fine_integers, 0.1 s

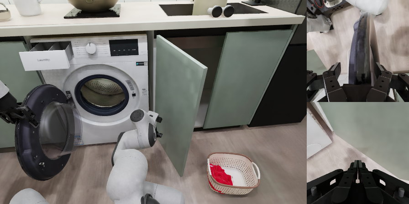R 374 -303 325, 36 -32 -88, -62 -79 3, 2. L 230 249 636, -1 -27 -96, 25 93 -26, 64. Camera -336 -197 1157, 78 -10 -62, -13 -99 0
37446,-30278,32462,27184,-9252,6769,155,22971,24881,63605,3830,30613,-4235,6445

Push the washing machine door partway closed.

36296,-32861,35429,25083,-11631,7541,99,23266,18918,63429,1390,30584,-4176,6442
